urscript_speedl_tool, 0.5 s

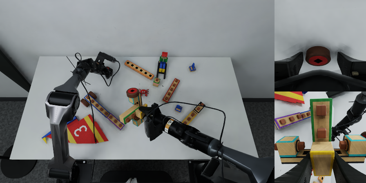R 31 703 231, -72 44 54, -13 -85 52, 31. L -177 867 544, 22 87 44, -88 -1 47, 73. Camera 884, 1 91 42, 100 -1 0

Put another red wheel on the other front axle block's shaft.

speedl(in_tool([0.000, 0.000, 0.000, 0.00, 0.00, 0.00]), a=5) # right
rq_move(214) # right
speedl(in_tool([0.000, -0.001, 0.005, 0.00, 0.00, 0.00]), a=5) # left
rq_move(77) # left
